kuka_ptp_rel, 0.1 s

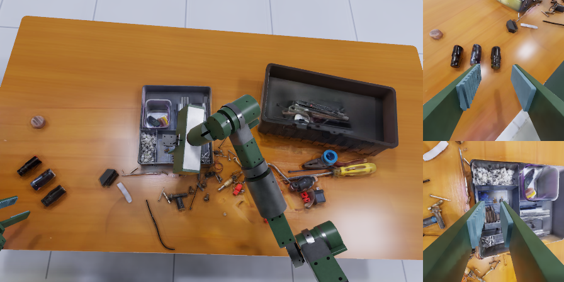R joints 144 -94 -114 -71 29 101 -52, 563 -61 96, 23 30 -93, 97 -14 19, 21. L joints -88 -64 102 -135 -41 83 15, 429 318 93, 43 -51 -75, -76 -65 0, 43. Camera 242 -58 918, 37 -12 -92, -9 -99 9

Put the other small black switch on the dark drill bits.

END
